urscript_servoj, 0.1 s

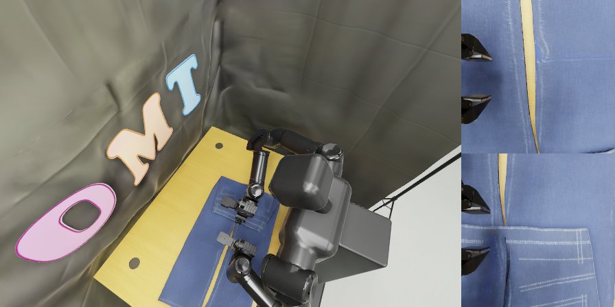R joints 109 -158 -52 -112 -139 -14 -60, 271 -25 72, 15 2 -99, 11 -99 0, 43. L joints 28 17 -10 -125 84 68 73, 201 135 73, 18 -6 -98, 5 -100 7, 43. Camera 118 365 1309, 27 -50 -82, -88 -48 0
servoj([1.9087, -2.7625, -0.9041, -1.9614, -2.4193, -0.2489, -1.0415]) # right
rq_move(154) # right
servoj([0.4923, 0.2955, -0.1703, -2.1829, 1.4678, 1.1939, 1.2729]) # left
rq_move(152) # left

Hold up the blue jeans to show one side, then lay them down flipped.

servoj([1.8857, -2.7629, -0.9827, -1.7830, -2.4552, -0.1115, -0.9538]) # right
rq_move(151) # right
servoj([0.4647, 0.2074, -0.3086, -2.1464, 1.4438, 1.1177, 1.3904]) # left
rq_move(150) # left
